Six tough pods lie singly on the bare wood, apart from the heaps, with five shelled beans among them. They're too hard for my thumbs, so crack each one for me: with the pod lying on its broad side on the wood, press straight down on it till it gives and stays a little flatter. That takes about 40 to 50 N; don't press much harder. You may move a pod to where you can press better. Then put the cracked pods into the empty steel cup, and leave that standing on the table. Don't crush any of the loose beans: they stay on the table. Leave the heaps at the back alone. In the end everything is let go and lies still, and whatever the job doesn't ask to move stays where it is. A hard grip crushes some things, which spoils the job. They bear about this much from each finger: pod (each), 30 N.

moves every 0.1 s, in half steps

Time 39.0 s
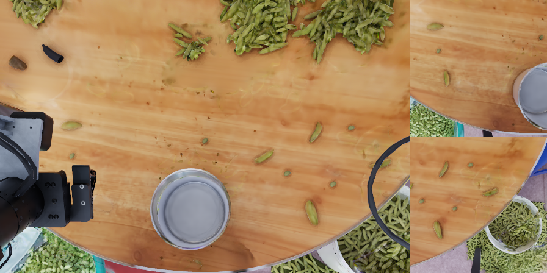C574 R573634270499590543600500501098 L438631269497588547600505497098

R503528508493512505460 L492528501494498499460
R504554517488526513460 L484554502488498499460
R507578523484536516460 L475578505484496500460
R509586527482542518473 L471582508486496500473
R510582530484546516482 L468580514486496500482
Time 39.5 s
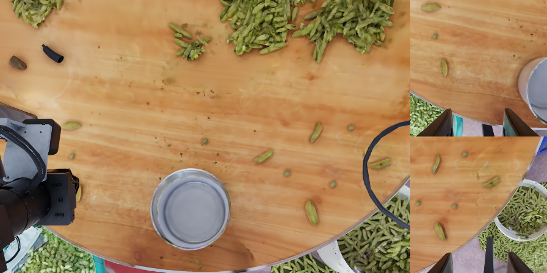C574 R574646273499594534599507485035 L436642268498592538600503499035

R508578531486548516495 L466580516488496500495
R506578531486548514500 L466580516488496502500
R506580531484548514500 L468582514486498502500
R506582531484548512500 L468582512486498502500
R506582529484550512500 L466584512486496502500
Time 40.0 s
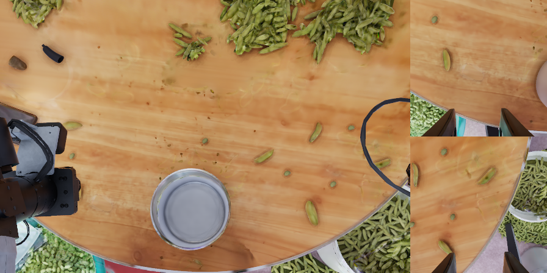C574 R576663278498597523589512457032 L430659270498596527600502501032

R505582527485550510500 L465584510486496502500
R505582527483550508500 L465584510486496502500
R507584527483550506500 L465584510486496502500
R507584525481550506500 L467584508483496504500
R507586523481552506500 L467584506483496504500
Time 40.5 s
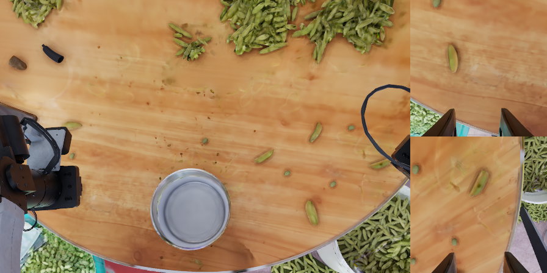C574 R577679283497599512572510431032 L425675272497599516600502503032

R505582521481550504500 L467584504483496504500
R502558512486538502500 L474560501490496503500
R501552508488534500500 L476554499490496503500
R501544506488530499500 L480546499490498501500
R503548506486530498500 L480552498488498500500
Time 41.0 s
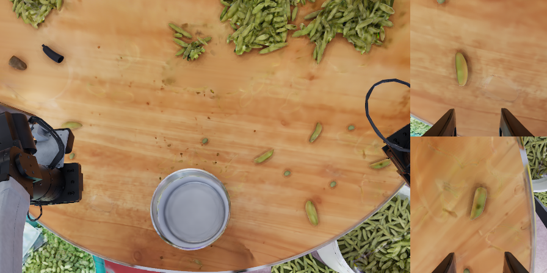C574 R578691287497600506554507416032 L421686274496600509600503504032

R502538502488522499500 L485542492488498500500
R501530504490518499500 L487534492492498501500
R501520504492516497500 L489530491492498501500
R501522504492516497500 L489532491490498499500
R501520504492514497500 L492534487488498499500
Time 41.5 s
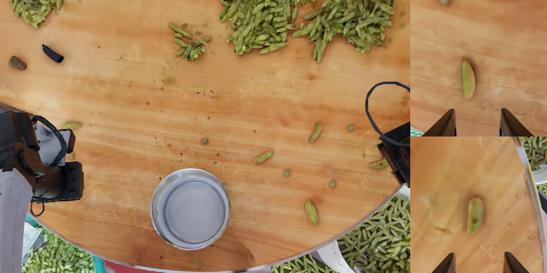C574 R578697288497600502544503410032 L420691275496600506600504505032

R501512504492510497500 L492526487490498499500
R501510504492510497500 L493522489492498499500
R501512504492510497500 L491522489492498499500
R500516502492510497500 L492526487490498499500
R500512500492508497500 L494524485490498499500
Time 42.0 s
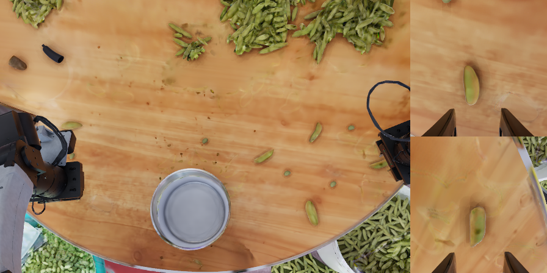C574 R579700289497600500539501408032 L418695275496600504600504505032

R500506500494504497500 L496516487492498499500
R500500500494502497500 L498510488494498499500
L498510486494498499500
R498500498494502497500 L498510486494498499500
R499502494494500497500 L498510486492498499500
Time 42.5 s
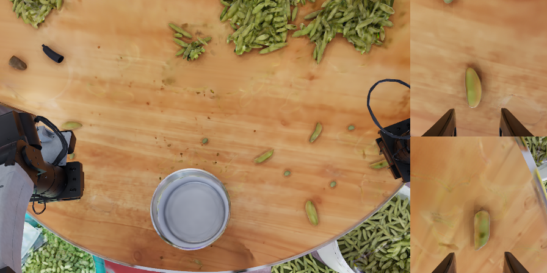C574 R579700290497600500538501407032 L418695275495600504600504506032

R499502492494500497500 L500508486494498499500
R499502492 L499506490
R499500494 L501504492
R500500496 L500502496
L500500496
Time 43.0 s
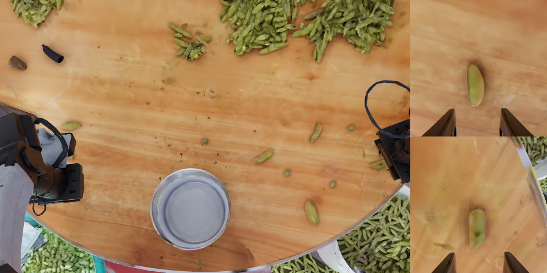C574 R579701289498600498538498407032 L418696274495600502600504506032

hold
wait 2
R500516502500506500500
R500530504500512500500
R499534506500514500500
R500536504502512500500
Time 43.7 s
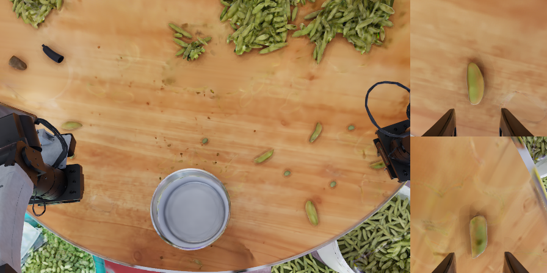C574 R579703290498600497534498406032 L418696274496600502600504506032

R500534500502512500500
R498532498502510500500
R498530498500508500500
R498530498
R498526498
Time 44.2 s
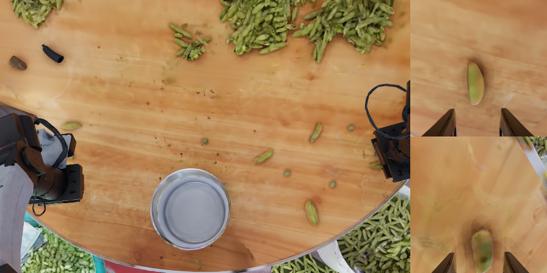C574 R579707290498600498529498404032 L418696274496600501600504506032

R499526496
R499526494
R497522494
R497518492
R497514494
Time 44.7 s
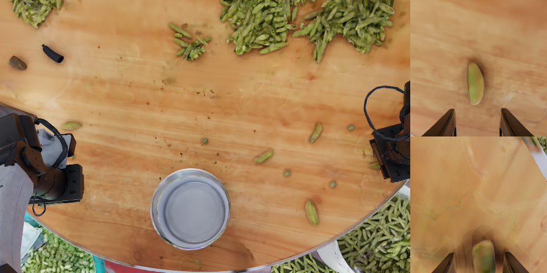C574 R579710290498600498528498404032 L418696274496600501600504506032

R497512494
R497510494
R497510492
R497510494
R497510494
R497510492500498500495 L500500500500500500495
R497510494500498500495 L500500500500500500495
R497510492498500500492 L500500500500500500492
R497510492498500502492 L500500500500500500492
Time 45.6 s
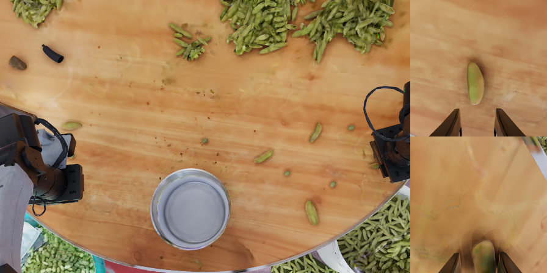C574 R579710290499600498528499404024 L418696274496600501600504506023

R499510494498500502492 L500500500500500500492
R497508494498498502492 L500500500500500500492
R497508494498498502492 L500500500500500500492
R497508494498500502493 L500500500500500500493
R497508494 L500500500500500500495
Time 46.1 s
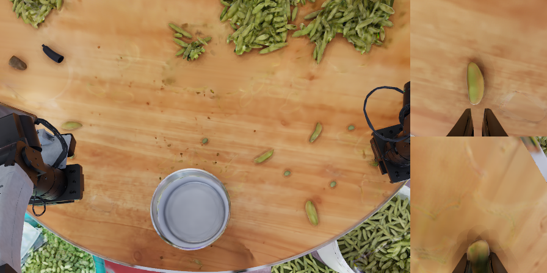C574 R579710290499600498528499404012 L418696274496600501600504506010

R497508494
R495484491498490502500
R493460489498480502500
R486444482498468502500
R481430477500458502500
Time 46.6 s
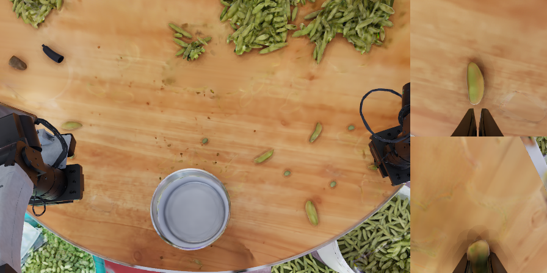C574 R578709288498600495536496407012 L418696274496600501600504506006

R475426477504454500500
R469432472506452501500
R461452457504450500500 L500514502
R456470448502446502500 L498526502498502500500
R454480448502444502500 L498532504
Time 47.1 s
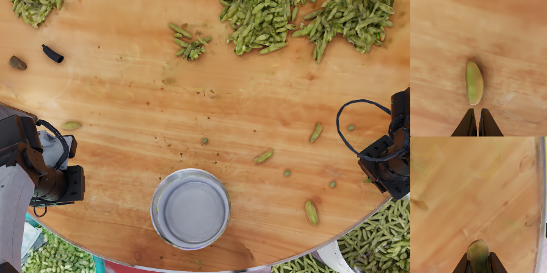C574 R571702280499600494561496421012 L418698273496600500600504506006

R455484456506442501500 L495532505
R462494469508446501500 L495528507
R468504480510450501500 L495526507
R480510496512458501500 L497526508
R489512505512462501500 L497528506
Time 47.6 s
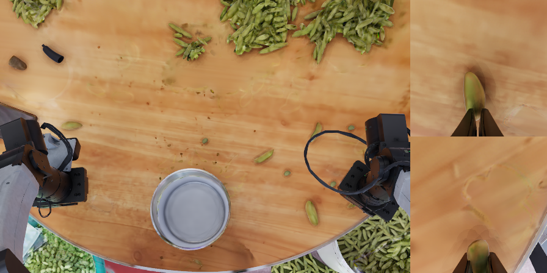C574 R564707271500600491582495443012 L418702273496600500600504506006

R494506515514474502500 L497532506
R496504520514482502500 L497536506
R498502520512490501500 L498552502
R498502516510492501500 L500568500498502500500
R498498514508494501500 L500584498
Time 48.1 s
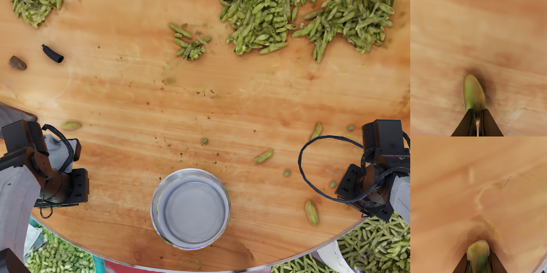C574 R564709272500600495586497450012 L418703273496600501600504506006

R499496512506496503500 L500598498
R497496510506496503500 L500606500
R497496510 L500608500
R497496510 L500614500496502500500
R497496512 L500618500
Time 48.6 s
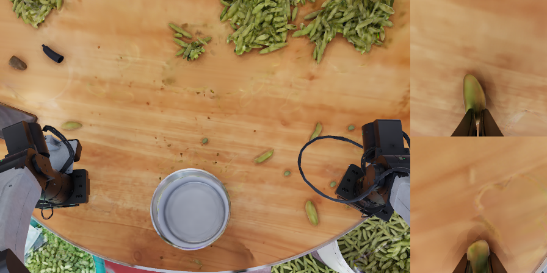C574 R564710272500600495587497450012 L418704273496600502600504506006

R497496510 L500620500
R499496510 L500624498
R499496510 L500630498
R497496510 L500634498
R497496512 L500638498
R497496510 L500644496
R500500500500500500500 L500500500500500500500
hold
L502496496
L503502494
L503502494
R500500500500500500518 L502488496
R500500500500500500518 L502478496
R498500504502500502511 L502470496
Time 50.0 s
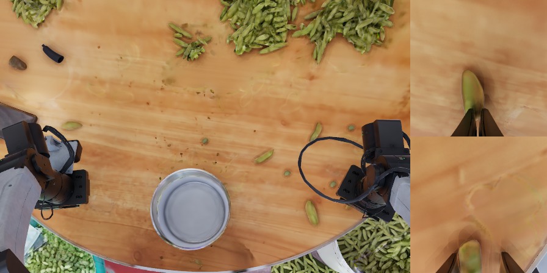C574 R565709271503600494587495451028 L418703272497600500600504506006

R493492505 L500472500
R491486505503500504500 L497474508
R491482505505500507500 L495476511506500503500
R491476505505500507500 L494476513506500503500
R491470505505500507500 L494476515508500503500
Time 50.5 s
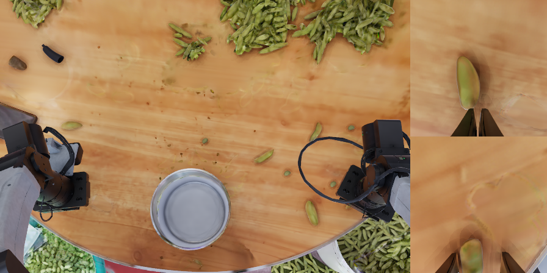C574 R564709271502600494587495451029 L419702271498600497600503506006

R493464505507500505500 L494478517508500503500
R493464507507500505500 L494482513508500503500
R495468509507500505500 L497490508
R495472507505500505500
R495474507505500505500
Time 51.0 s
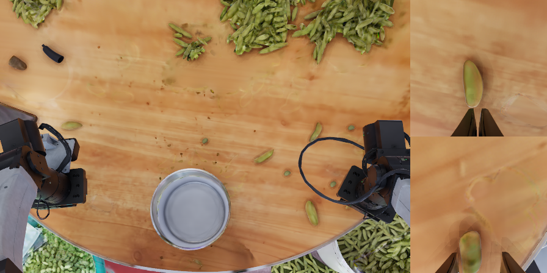C574 R564708271502600494587495451029 L418700272496600500600504506006

R495474509505500505500
R495474511507500505500
R495476511507500505500
R497482512506500503500
R499490508
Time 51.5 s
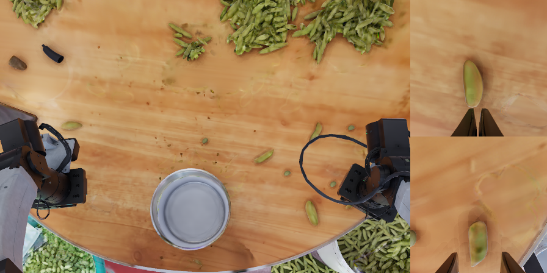C574 R563705272500600497587498450029 L418700272496600500600504506006

hold
hold
hold
hold
hold
R501506494500500500478 L498510504500500500522
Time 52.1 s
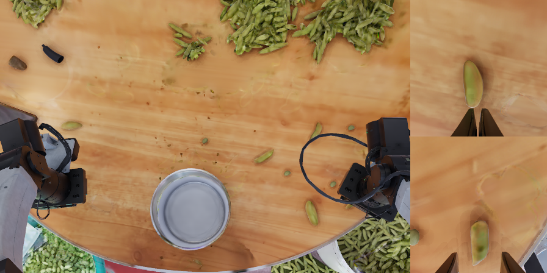C574 R563705272500600497587499450024 L418700272496600501600504506011

R500510488500500500478 L495518507500500502522
R500518488500500500489 L495526507500502502512
R499524490 L498534504
R499524492 L500538498
R499526494 L503540492
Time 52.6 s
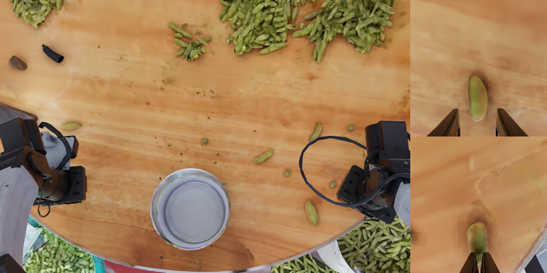C574 R563706271500600497587499450005 L417701274495600503600505506027

R499532492 L503536490494502497500
R501538490496500500500 L503534490494502497500
R501546488 L503530490494500497500
R500558486494500499500 L505526491494500497500
R501570480490500499500 L505524489492502497500
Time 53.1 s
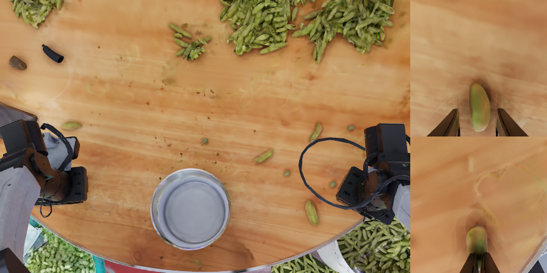C574 R563708271500600498587499450005 L417703274494600504600505506027

R501582476490500499500 L505522489492502497500
R501590474488500500500 L506522487492500497500
R499594474488500500500 L507520489492500497500
R501592480492500499500 L505518489494500497500
R499598478490500499500 L505510493
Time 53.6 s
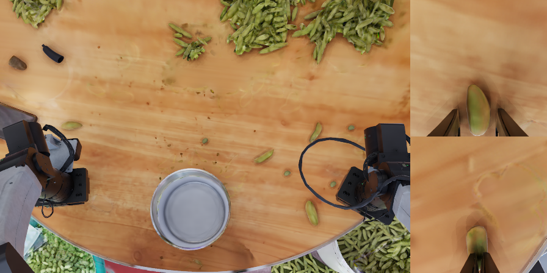C574 R563708271500600498587499450005 L417705274495600502600505506027

R501600478490500499500 L505508495
R501604476490500499500 L505508495
R501608476490500499500 L503508494
R501610474490500499500 L503508494
R501612474490500499500 L503508494
R501614472490500499500 L503508494
R501618472488500499500 L503508494
R502622470488500499500 L503508494
R502626470488500499500 L503508494
R502630468488500500500 L503508494
R500500500500500500500 L500500500500500500500
hold
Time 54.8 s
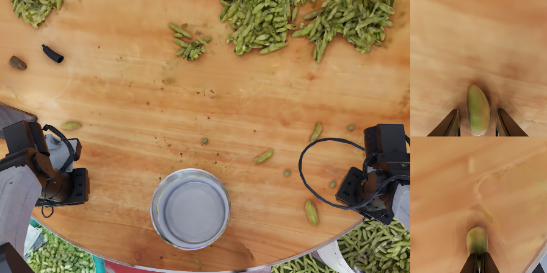C574 R563708271500600498587499450005 L417705274495600502600505506027

R499498492
R501504494
R501506494
R501488494
R499472494
R499474494
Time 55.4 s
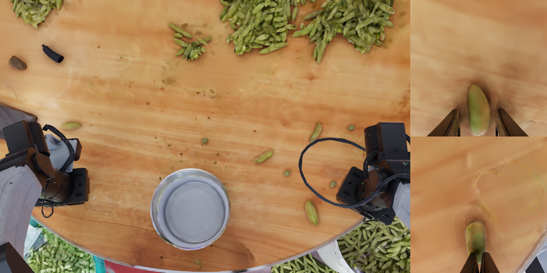C574 R563707271500600496587498450005 L417705274495600502600505506027

R500480496
R500490496
R501496494
hold
hold
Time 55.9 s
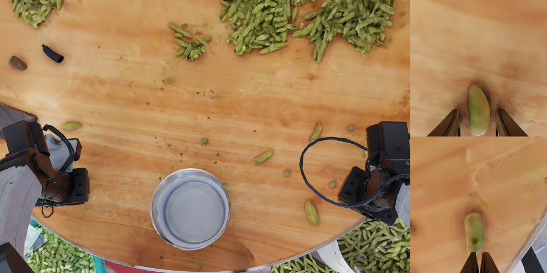C574 R563705270500600496587498450005 L417705274495600502600505506027

hold
hold
hold
R500508502500500500525
R500516504500500500525
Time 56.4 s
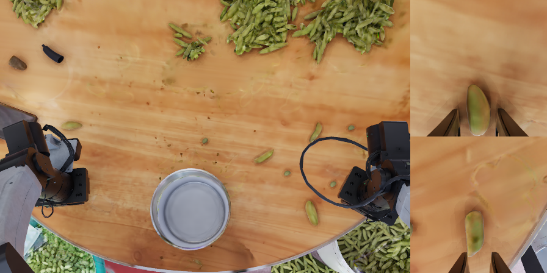C574 R563704270500600496587498450022 L417705274495600502600505506027

R500520504502500500513
R500526504
R500532502
R500532496
R499536492
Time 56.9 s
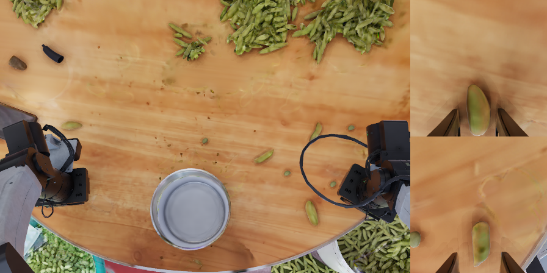C574 R563705272500600500587500450028 L417705274495600502600505506027

R499536490
R499534490494500499500
R499530490494500499500
R499526490
R500526488494500499500
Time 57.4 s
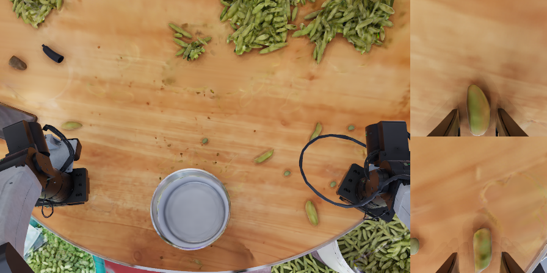C574 R563707273500600500587500450028 L417705274495600502600505506027

R500526486494500499500
R500522488494500499500
R501512494
hold
hold
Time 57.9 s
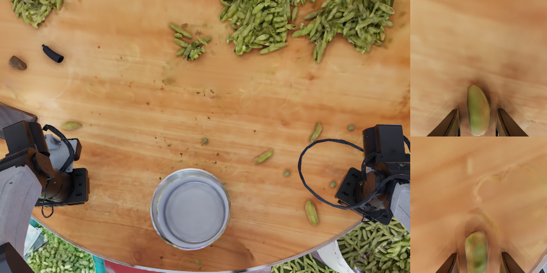C574 R563710271500600497587499450028 L417705274495600502600505506027

hold
R500500502500500500495
R500500500500500500495
R500500500500500500492
R500500500500500500492
R500498500500500500492
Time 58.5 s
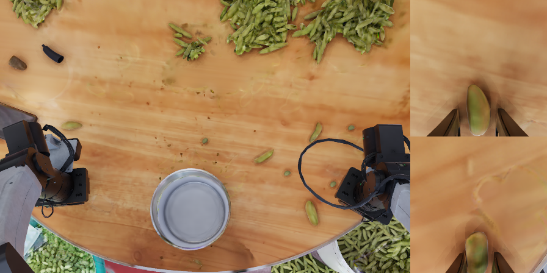C574 R563710271500600498587499450017 L417705274495600502600505506027

R500498500500500500492
R500498500500500500493
hold
R494470499500496500500
R488444499500494502500
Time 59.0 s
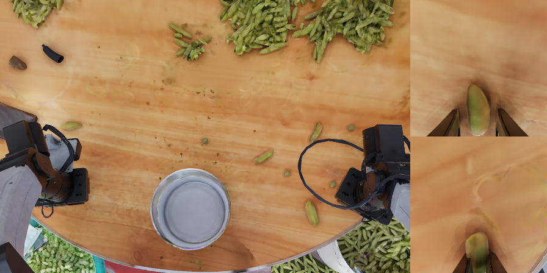C574 R563709270500600496587498451012 L417705274495600502600505506027

R470424500502488502500
R455412504507484505500
R436420500507480507500
R424436493503482506500
R419446490501482506500
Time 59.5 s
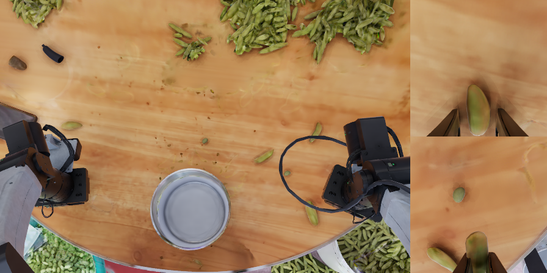C574 R553698271499600499593501462012 L417705274495600502600505506027

R416450492503486508500
R418446496505488509500
R417444500507488509500
R415444499507488509500
R416446497507488509500
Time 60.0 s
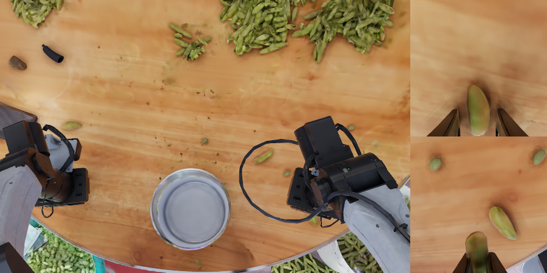C574 R536691270495600500597504475012 L417705274495600502600505506027

R418446498507488509500
R418448498507488509500
R418450498505488507500
R416456496503488506500
R416464496503488506500
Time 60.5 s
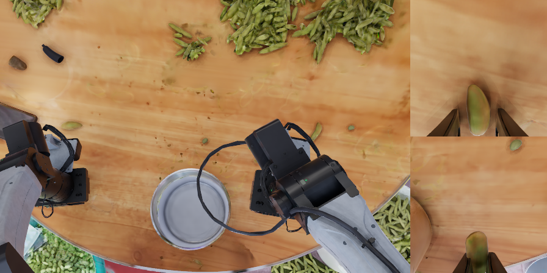C574 R518683270491600504599509488012 L417705274495600502600505506027

R416470494501488506500
R416472496503488506500
R414474497503488506500
R412478497505488507500
R410480497505488507500
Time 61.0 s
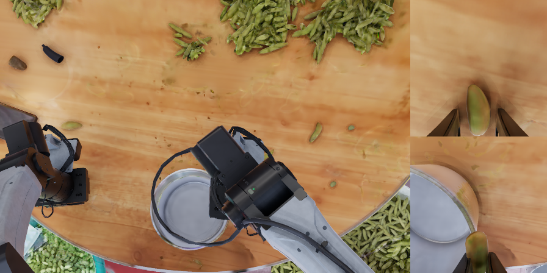C574 R501680269488599505599512500012 L417705274495600502600505506027

R409486499505488507500
R411490501505488507500
R419500500505488507500
R425506501505488505500
R433520504507490507500
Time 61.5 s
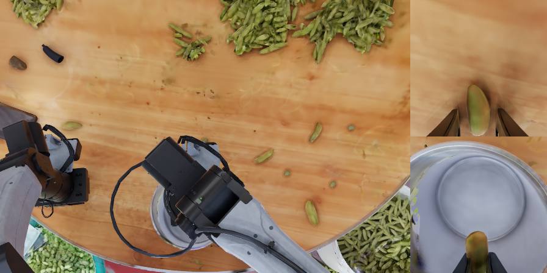C574 R485681267486599504598514511012 L417705274495600502600505506027

R438530508509490507500
R452546510509488509500
R464558512509488507500
R477548509507490505500
R481544510507488507500
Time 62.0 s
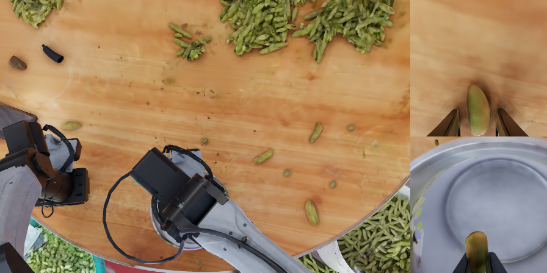C574 R480691267484599505597515517012 L417705274495600502600505506027

R481536510509488507500
R485536508509488507500
R485528508507490507500
R485524508507492507500
R485522508505494505500
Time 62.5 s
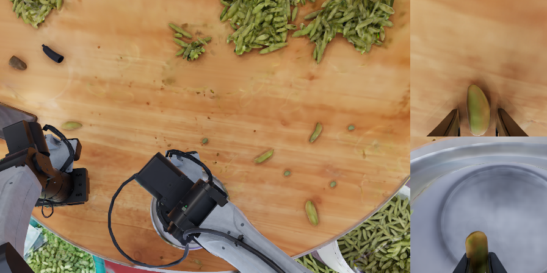C574 R479697268482598507596516522012 L417705274495600502600505506027

R487522506505494505500
R489522505503494504500
R492522503504494502500
R492520503504496502500
R492518503
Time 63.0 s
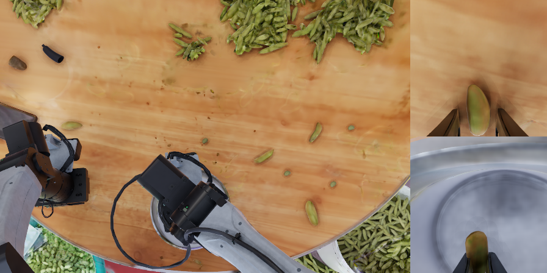C574 R479701268481598508596517524012 L417705274495600502600505506027

R492512501
R492506503
R492504503
R494504501
R494504501
